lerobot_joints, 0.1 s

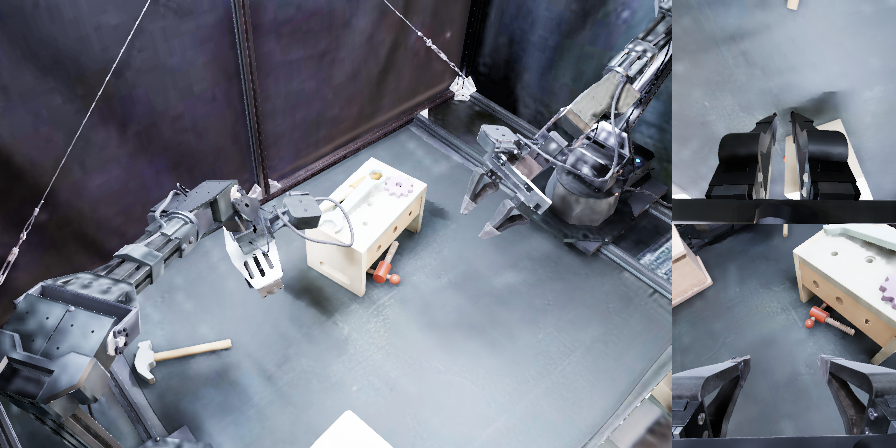R joints 1 -37 59 -27 22 51, 29 -163 160, 17 72 -68, 90 -39 -19, 63. L joints 34 -6 27 -13 60 53, 154 170 135, -8 -23 -97, 97 -24 -2, 10. Camera -357 451 906, 52 -43 -74, -63 -77 0
{"right_j1.pos": 0.8, "right_j2.pos": -36.6, "right_j3.pos": 58.9, "right_j4.pos": -27.5, "right_j5.pos": 21.9, "right_j6.pos": 50.8, "right_grip.pos": 100, "left_j1.pos": 34.1, "left_j2.pos": -6.1, "left_j3.pos": 27.3, "left_j4.pos": -13.2, "left_j5.pos": 60.4, "left_j6.pos": 52.9, "left_grip.pos": 16}

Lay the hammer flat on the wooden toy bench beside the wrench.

{"right_j1.pos": 0.8, "right_j2.pos": -36.6, "right_j3.pos": 58.9, "right_j4.pos": -27.5, "right_j5.pos": 21.9, "right_j6.pos": 50.8, "right_grip.pos": 100, "left_j1.pos": 40.7, "left_j2.pos": -8.2, "left_j3.pos": 32.5, "left_j4.pos": -15.2, "left_j5.pos": 58.7, "left_j6.pos": 63.0, "left_grip.pos": 83}
